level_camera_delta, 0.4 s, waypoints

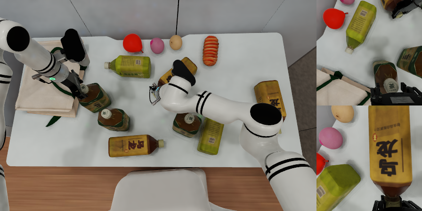R -42 809 259, -22 94 26, 60 34 -72, 30. L -292 656 236, 5 100 2, 38 0 -92, 52. Camera 848, -4 97 25, 100 4 0

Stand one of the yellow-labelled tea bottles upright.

R509424511492514505470 L499441501500500500501
